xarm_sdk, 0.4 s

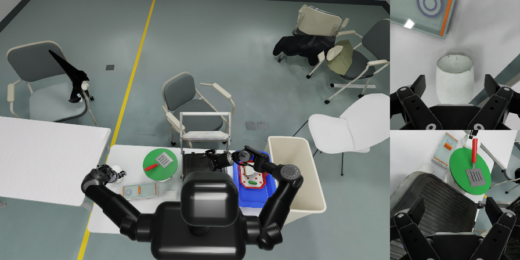R 363 -17 313, -2 78 -62, 77 41 50, 86. L 326 531 92, 26 14 -96, -49 87 0, 87. Camera -135 25 1423, 55 2 -84, 7 -100 2
right.set_servo_cartesian([362.9, -17.4, 312.9, 141.4, -37.4, 143.8])
right.set_gripper_position(840)
left.set_servo_cartesian([325.5, 531.2, 91.6, -179.8, 17.2, -150.8])
left.set_gripper_position(843)

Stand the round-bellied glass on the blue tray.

right.set_servo_cartesian([363.4, -17.4, 313.5, 141.3, -37.4, 143.8])
right.set_gripper_position(846)
left.set_servo_cartesian([333.4, 535.1, 64.0, -179.8, 17.2, -150.8])
left.set_gripper_position(850)
